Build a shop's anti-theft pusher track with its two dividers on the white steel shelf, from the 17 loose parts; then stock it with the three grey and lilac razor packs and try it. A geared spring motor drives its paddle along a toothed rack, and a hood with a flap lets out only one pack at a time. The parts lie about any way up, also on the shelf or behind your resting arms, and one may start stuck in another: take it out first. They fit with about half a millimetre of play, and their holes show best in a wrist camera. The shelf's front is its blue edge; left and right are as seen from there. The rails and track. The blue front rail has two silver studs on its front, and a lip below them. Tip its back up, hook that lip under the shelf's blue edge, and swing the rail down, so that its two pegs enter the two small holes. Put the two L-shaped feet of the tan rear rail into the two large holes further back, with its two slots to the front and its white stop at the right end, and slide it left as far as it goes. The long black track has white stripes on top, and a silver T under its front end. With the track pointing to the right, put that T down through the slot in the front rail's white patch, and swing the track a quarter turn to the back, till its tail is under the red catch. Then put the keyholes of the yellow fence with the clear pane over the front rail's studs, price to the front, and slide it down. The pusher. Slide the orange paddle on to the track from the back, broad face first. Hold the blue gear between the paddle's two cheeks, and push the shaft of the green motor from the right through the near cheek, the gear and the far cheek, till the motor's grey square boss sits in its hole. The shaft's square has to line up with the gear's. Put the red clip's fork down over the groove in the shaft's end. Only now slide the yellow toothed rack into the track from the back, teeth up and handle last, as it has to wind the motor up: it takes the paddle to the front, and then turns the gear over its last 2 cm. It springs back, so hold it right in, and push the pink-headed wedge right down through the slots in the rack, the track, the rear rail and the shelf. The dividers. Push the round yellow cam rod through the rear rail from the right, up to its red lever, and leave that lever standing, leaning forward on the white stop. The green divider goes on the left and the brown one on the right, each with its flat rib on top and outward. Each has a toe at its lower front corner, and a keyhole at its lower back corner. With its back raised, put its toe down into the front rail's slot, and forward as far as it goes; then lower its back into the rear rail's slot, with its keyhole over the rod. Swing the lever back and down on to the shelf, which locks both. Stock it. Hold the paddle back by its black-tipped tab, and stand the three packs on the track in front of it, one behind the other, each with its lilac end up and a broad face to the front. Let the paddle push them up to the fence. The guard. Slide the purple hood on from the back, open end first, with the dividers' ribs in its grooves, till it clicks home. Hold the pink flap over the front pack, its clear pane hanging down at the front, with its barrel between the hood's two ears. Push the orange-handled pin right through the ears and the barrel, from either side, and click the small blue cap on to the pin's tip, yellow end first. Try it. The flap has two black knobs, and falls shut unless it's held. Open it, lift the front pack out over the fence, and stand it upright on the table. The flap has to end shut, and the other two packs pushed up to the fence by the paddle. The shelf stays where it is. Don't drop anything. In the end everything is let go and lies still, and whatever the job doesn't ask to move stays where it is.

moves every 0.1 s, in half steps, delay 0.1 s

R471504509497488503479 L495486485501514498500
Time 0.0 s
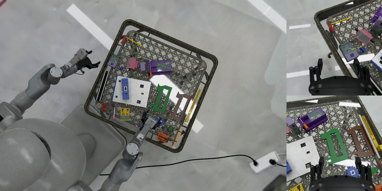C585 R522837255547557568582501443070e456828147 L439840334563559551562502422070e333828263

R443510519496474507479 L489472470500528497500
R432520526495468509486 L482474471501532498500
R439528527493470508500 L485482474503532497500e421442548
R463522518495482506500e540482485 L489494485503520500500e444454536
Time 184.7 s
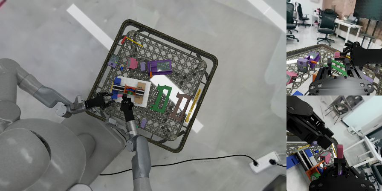C585 R482824281475514596560425527007e507779147 L467819275596491527525485404029e344803305

L524494505
L519494506
L519498503
L516498503
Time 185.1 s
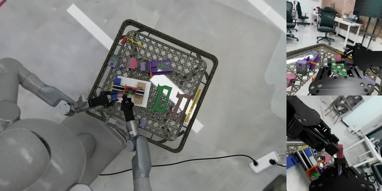C585 R482824281475514596560425527007e507779147 L472818277596493526525486404029e347803306

L511496502
L513496503
L514498502
L510498501
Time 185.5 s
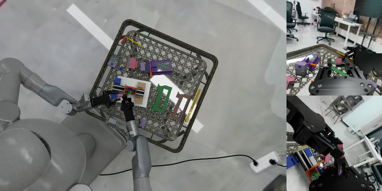C585 R482824281475514596560425527007e507779147 L474818278596493526525486404029e349804306

L508498499
L510498501
L507498501500500500471
L503498500500500500471
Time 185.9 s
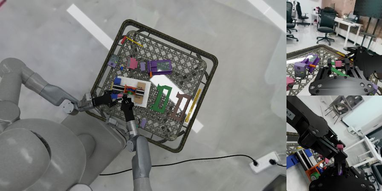C585 R482824281475514596560425527007e507779147 L476818278596493526525486404019e350804306

L500500500500500500482
L500500500500500500488
L500500500500500500488
L500500500500500500488
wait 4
R500500500500500500514
R500500500500500500512
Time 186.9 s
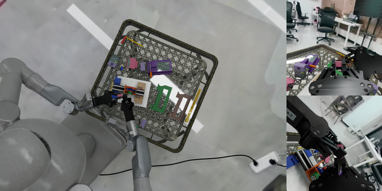C585 R482824281475514596560425527007e507779147 L476818278596493526525486404013e350804306

R500500500500500500510
hold
hold
hold
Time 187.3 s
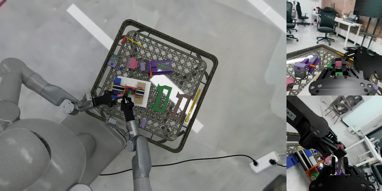C585 R482824281475514596560425527018e507778146 L476818278596493526525486404013e350803306

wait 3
R502500491
R504498483
R504496471 L505484507502506510490
R502496464 L509466514503512521490
R506496457 L519466524505516525490
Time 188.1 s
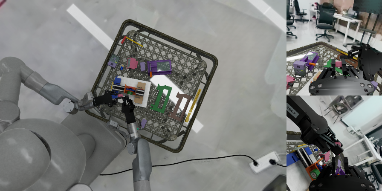C585 R484823276476514596560425526018e506777142 L477817279598502522522488403013e350800309

R507498450 L527484526506516527490
R529496470502510510513 L531500532506516527490
R549494492504522520513 L533504529506516527490
R559498506507528522509 L534510535506516527490
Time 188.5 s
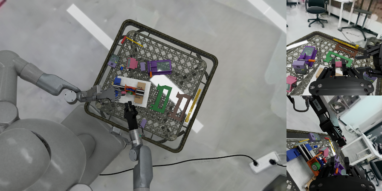C585 R490821271482510598567429520029e504775137 L483818283597523509511494401013e350790314

R562504509507528522500 L536512532506516527490
R557510510507528522500 L538516533506516527490
R557510510507528522500 L540518530505516528490
R559514509507528522500 L539524531505516528490e547484507
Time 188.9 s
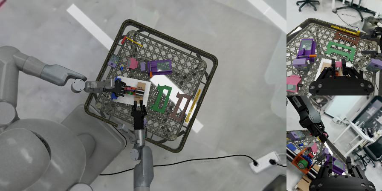C585 R502821272500504600579438503031e504777138 L489823288591541499500498400013e355784316

R560514507506530521500 L540524530506516527490e556486503
R557514507506530521500 L540532530505516528490
R556514506507530519500e497532513 L542536528505516528490
R553516504505528518500e495532512 L537548527505514525490
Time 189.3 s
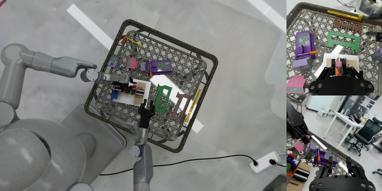C585 R517823274524500597585453478031e504781141 L497832294578562489487500401013e368780317

R548520500505526518500 L531554522504514522490
R533516499502518513500 L522546514503510518490
R531514501504518511500 L512520508501504508490
R535514499505522512500 L504504501
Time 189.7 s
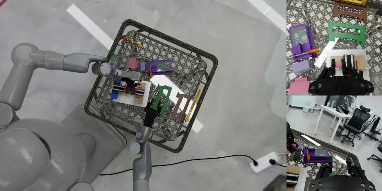C585 R526825273538500592585461465031e504785143 L501840297569571485480499402013e378778316

R530516499504518511500
R516510500502510507500
R514508499500510506500
R514510499500510506500
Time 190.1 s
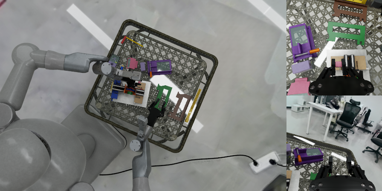C585 R532827273549500587583468454031e504787145 L501840298569571485480499402013e378777315

R513510501500508506500
R511508499500508506500
R511508499500508506500
R511508499502508504500
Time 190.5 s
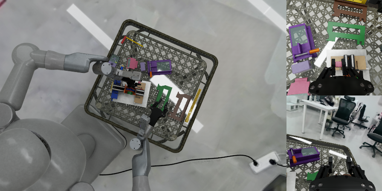C585 R535828272555502584581472448031e504789147 L501840298569571485480499402013e379777315

R511508499502508504500
R506508500502504504500
R499504502
R496504502
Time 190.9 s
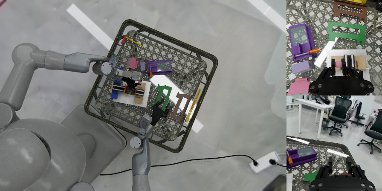C585 R537829272558502582579474445031e503790148 L501840298569571485480499402013e379777315

R496502502
R496502502
R496502502
R496502502
R496502502
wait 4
R522510496501514508500
R545518491502528515500
R552522489504532517500
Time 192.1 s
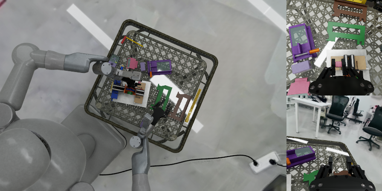C585 R540831271563504578576478439031e503791149 L501840297569571485480499402013e379777315

R549524487504532517500
R549526484504534517500
R546526484504534517500
R541528483504532517500
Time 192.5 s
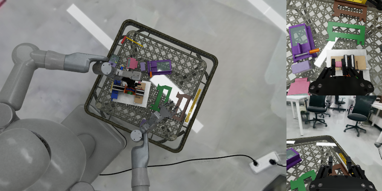C585 R550836268579511560561489422031e502795155 L501840297569571485480499402013e379777315

R540528482504532517500
R538528480502532515500e484532531
R536528481501532517500e481534531
R531534477501534520500
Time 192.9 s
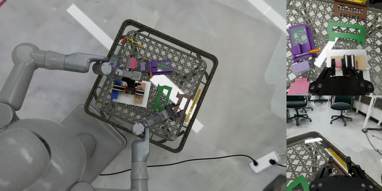C585 R558841264589520541542497410031e500800162 L501840298569571485480499402013e379777315

R530532478503534518500
R526530480503532518500
R523526480503532518500
R520526480503532518500e479522543
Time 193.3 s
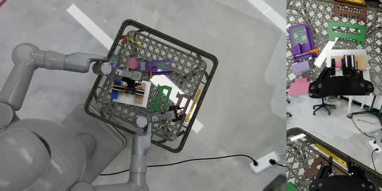C585 R564849259592533519519503402031e497805169 L501840298569571485480499402013e379777315

R519526482503532518500e476524546
R513534479501534520500
R508534478500532521500
R506528484501532520500
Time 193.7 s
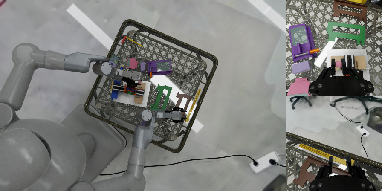C585 R566855254589546498495505400031e492809179 L501840298569571485480499402013e379777315

R506524484501530520500
R492532488503520518500
R492528488502518515500
R498520487499520513500
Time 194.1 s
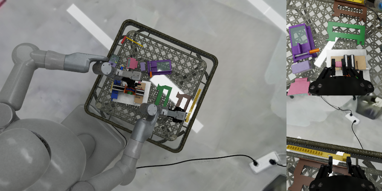C585 R567859252581556484478505403031e483815189 L501840298569571485480499402013e379777315

R492524491500518516500
R495514496501510508500
R498506496502510507500
R498508493501514508500
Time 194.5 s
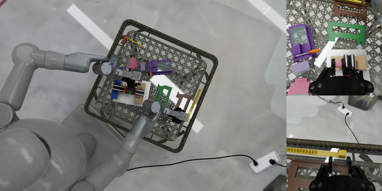C585 R566863250574563476467503406031e477815198 L501840298569571485480499402013e379777315

R495510496501516511500
R495510496499514513500
R498506499499508507500
hold
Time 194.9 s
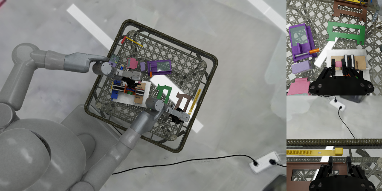C585 R565866249566569470458500409031e475813204 L501840298569571485480499402013e379777315

R503496500
R504494498
R504496498
R504496498
R504496498
R504496498
R504496498
R503496500
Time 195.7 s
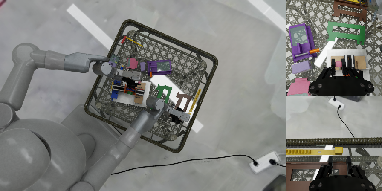C585 R565865249566568469458500409031e475812205 L501840298569571485480499402013e379777315

hold
hold
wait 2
R511510494
R519518490
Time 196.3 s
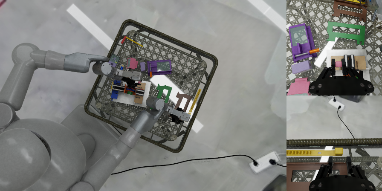C585 R566866249567568470458500409031e475812205 L501840298569571485480499402013e379777315

R518516489
R515512492
R514514493
R511512494
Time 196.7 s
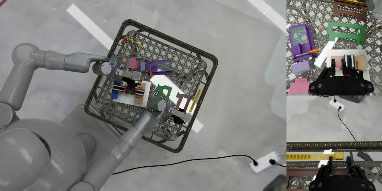C585 R569869248567568469458500409031e477810206 L501840298569571485480499402013e379777315

R508510494
R510510495
R509512492
R507508495
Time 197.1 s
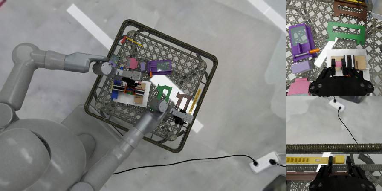C585 R571870247567567469458500409031e478809206 L501840298569571485480499402013e379777315

R505508497
R505508497
R503506497500502503469
R501504498500502503470
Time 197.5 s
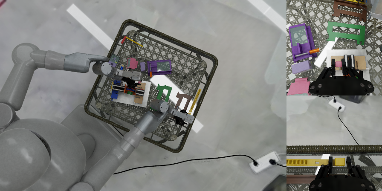C585 R572872246567568468458499409019e479808207 L501840298569571485480499402013e379777315

R500502500502500501481
R499502502502500501482
R497504500502500501482
R498504499
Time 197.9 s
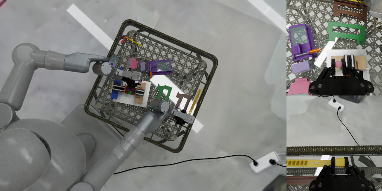C585 R572871246567568469458499409019e479807207 L501840298569571485480499402013e379777315

hold
hold
hold
hold
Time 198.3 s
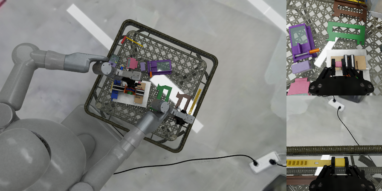C585 R572871246566568469458500409019e479808207 L501840298569571485480499402013e379777315

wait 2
R500470503500496500490
R500438506500492500490
R505444512501480498490
R504466517500466500490
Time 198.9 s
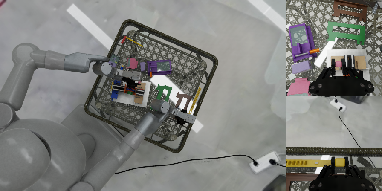C585 R572863248568569474465500406019e479811202 L501840298569571485480499402013e379777315

R502484515500462500490
R504488517500464500490
R501492517498464499490e493524459
R503492518498462499490e494520461
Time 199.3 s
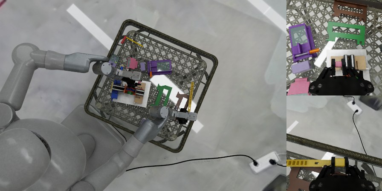C585 R573860252572569492489500401019e478816194 L501840298569571485480499402013e379777315

R502496515500462500490
R505496512498464499490
R504498514498464499490
R501498517498462499490
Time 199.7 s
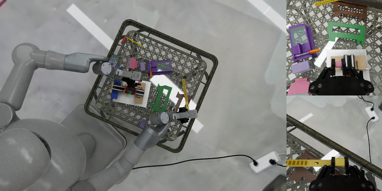C585 R573859257571569515520500402020e480819184 L501840298569571485480499402013e379777315

R502498515498464499490
R500500516498464499490
R501500517498462499490
R502500515498462499490
